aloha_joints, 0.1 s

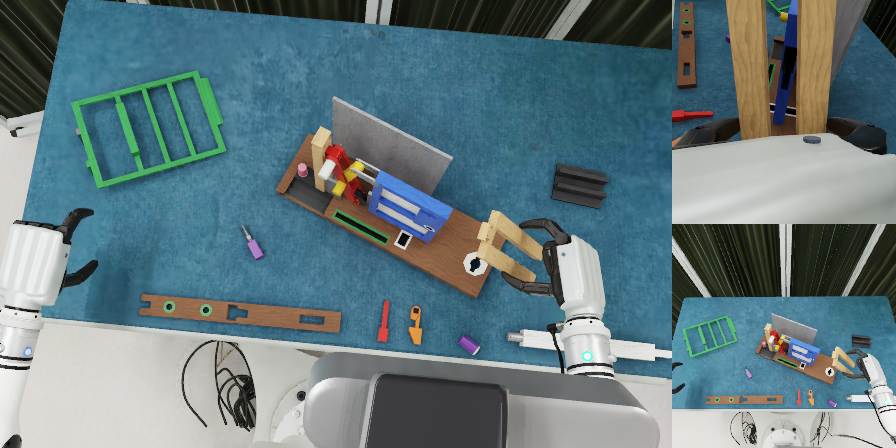R joints 4 -71 31 -125 -54 53 -13, 384 -235 206, 29 80 -52, 96 -26 13, 67, tips -8 60 134, -8 145 141, -15 90 84, -33 89 79, -52 94 76. L joints -3 -67 -3 -88 92 86 3, 338 399 201, 52 -32 -79, 83 1 55, 73, tips -7 48 137, -7 138 145, 6 84 87, 23 85 82, 42 91 79. Camera 202 15 1118, 21 2 -98, 10 -99 0
[-0.059, -1.171, -0.058, -1.536, 1.610, 1.499, 0.047, 0.71, -0.007, 0.048, 0.137, -0.007, 0.138, 0.145, 0.006, 0.084, 0.087, 0.023, 0.085, 0.082, 0.042, 0.091, 0.079, 0.074, -1.236, 0.539, -2.179, -0.946, 0.929, -0.221, 0.65, -0.008, 0.060, 0.134, -0.008, 0.145, 0.141, -0.015, 0.090, 0.084, -0.033, 0.089, 0.079, -0.052, 0.094, 0.076]

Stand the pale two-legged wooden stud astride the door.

[-0.059, -1.171, -0.058, -1.536, 1.610, 1.499, 0.047, 0.75, -0.007, 0.049, 0.137, -0.007, 0.138, 0.145, 0.006, 0.084, 0.087, 0.023, 0.085, 0.082, 0.042, 0.091, 0.079, 0.092, -1.371, 0.556, -2.121, -0.945, 0.935, -0.138, 0.19, -0.008, 0.060, 0.134, -0.008, 0.145, 0.141, -0.015, 0.090, 0.084, -0.033, 0.089, 0.079, -0.052, 0.094, 0.076]
